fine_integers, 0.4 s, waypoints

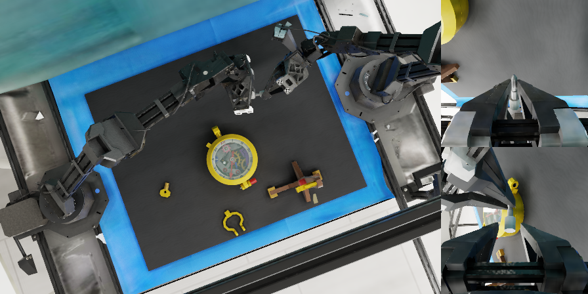R 80 -157 145, -21 84 -50, 45 -38 -81, 25. L 88 -113 136, -27 -24 -93, 93 -31 -19, 6. Camera -108 43 1361, 7 -2 -100, -35 -94 0
7953,-15673,14528,-20070,-6146,-688,2452,8831,-11289,13596,24488,18247,-5795,608

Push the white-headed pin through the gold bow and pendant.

8170,-15433,14466,-20042,-6192,-755,2518,8821,-11272,13600,24481,18234,-5805,0
